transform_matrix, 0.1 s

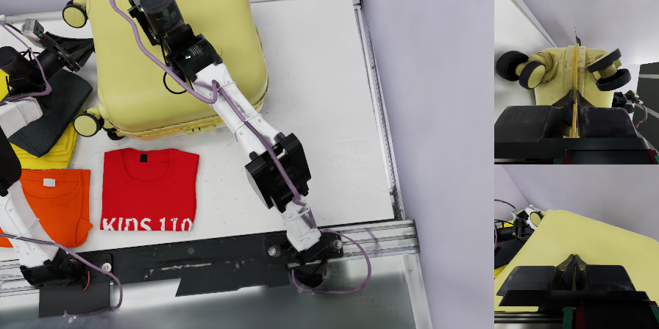R 551 13 253, 82 47 -32, 50 -87 1, 0. L 588 206 121, 70 -72 -5, 4 -2 100, 9. Camera 66 -159 885, 20 -2 -98, -10 -100 0
right matrix: 0.278 0.496 0.823 0.551 0.166 -0.868 0.468 0.013 0.946 0.006 -0.323 0.253; gripper: 0.000
left matrix: 0.716 0.043 0.697 0.588 0.698 -0.025 -0.715 0.206 -0.014 0.999 -0.048 0.121; gripper: 0.009

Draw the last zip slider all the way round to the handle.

right matrix: 0.309 0.502 0.808 0.548 0.183 -0.865 0.468 0.011 0.933 0.003 -0.359 0.239
left matrix: 0.729 0.047 0.683 0.578 0.684 -0.018 -0.729 0.204 -0.022 0.999 -0.045 0.119; gripper: 0.008
